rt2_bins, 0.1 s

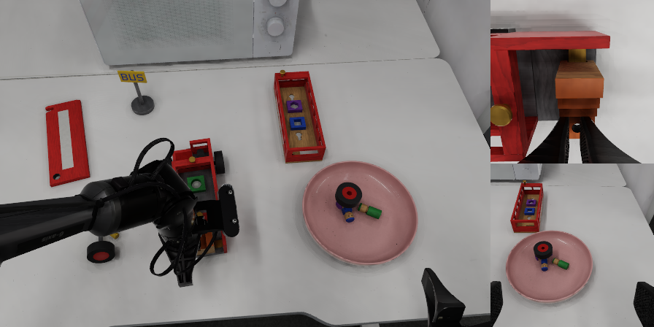R 109 -320 252, 86 -4 -50, -4 -100 1, 100. L 256 28 46, 12 1 -99, -99 -8 -12, 7. Camera 0 -54 693, 53 -4 -85, -7 -100 0

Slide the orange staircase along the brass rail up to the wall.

0 128 128 128 128 128 128 0 128 126 128 128 128 128 237
